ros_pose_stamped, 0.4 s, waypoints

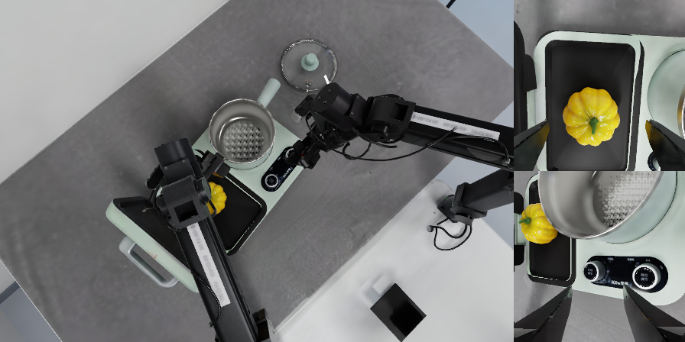R 368 -54 160, 24 57 -79, 15 -82 -55, 45. L 449 158 168, 20 -3 -98, 22 -97 8, 87. Camera 303 122 909, 12 -12 -99, -66 -75 0
right_pose: {position: {x: 0.3679, y: -0.0543, z: 0.1596}, orientation: {x: -0.945, y: -0.038, z: -0.137, w: 0.295}}
right_gripper: {position: 0.0454}
left_pose: {position: {x: 0.4493, y: 0.1578, z: 0.1677}, orientation: {x: 0.988, y: 0.114, z: 0.099, w: 0.028}}
left_gripper: {position: 0.0869}

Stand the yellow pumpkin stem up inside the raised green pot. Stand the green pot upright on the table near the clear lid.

right_pose: {position: {x: 0.4072, y: -0.0843, z: 0.1637}, orientation: {x: -0.896, y: 0.181, z: -0.125, w: 0.387}}
right_gripper: {position: 0.0500}
left_pose: {position: {x: 0.4494, y: 0.1578, z: 0.1677}, orientation: {x: 0.988, y: 0.113, z: 0.098, w: 0.028}}
left_gripper: {position: 0.0876}
